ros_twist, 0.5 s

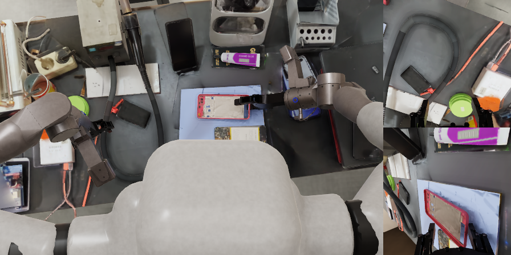R 340 -153 42, 9 76 -64, -8 -64 -76, 53. L 259 250 165, 0 -6 -100, -41 91 -5, 70. Camera 31 24 1348, 19 -2 -98, -8 -100 0

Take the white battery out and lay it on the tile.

right_twist: {linear: {x: -0.001, y: -0.026, z: -0.017}, angular: {x: -0.85, y: 0.10, z: 0.00}}
right_gripper: {position: 0.054}
left_twist: {linear: {x: 0.000, y: 0.000, z: 0.000}, angular: {x: 0.00, y: 0.00, z: 0.00}}
left_gripper: {position: 0.070}
